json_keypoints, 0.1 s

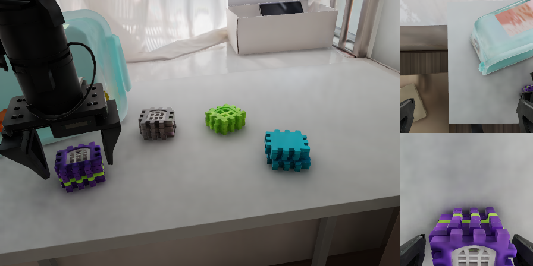R 234 141 25, 9 0 -100, 22 -98 2, 73. L 272 363 313, 47 3 -88, 3 -100 -1, 90. Camera -101 6 251, 86 -6 -51, -9 -99 -4
{"right": {"points": [224.2, 140.3, 144.8, 224.4, 185.9, 24.5, 244.5, 95.3, 26.0]}, "left": {"points": [216.0, 359.9, 419.2, 273.9, 308.2, 312.5, 270.2, 417.8, 313.8]}}

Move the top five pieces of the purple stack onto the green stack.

{"right": {"points": [224.2, 140.4, 144.8, 224.8, 184.6, 24.5, 244.1, 96.6, 26.0]}, "left": {"points": [215.9, 359.9, 419.3, 273.8, 308.2, 312.6, 270.1, 417.8, 313.8]}}
